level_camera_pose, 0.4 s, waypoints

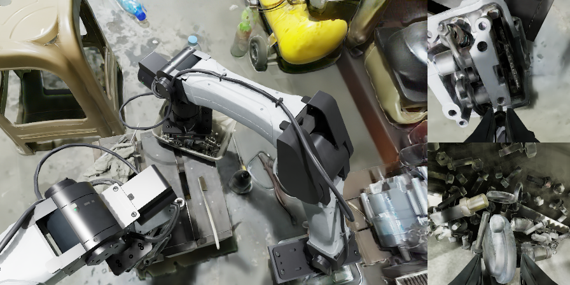R 13 663 267, 7 99 -8, 100 -8 -4, 31. L -92 575 35, 4 100 -1, 62 -3 -79, 10. Camera 716, 10 93 36, 99 -11 0
R503666317507599492600492496031 L477644259504600499562497421010

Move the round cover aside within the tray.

R503666317507599492600492496032 L477645258502600498562497421000
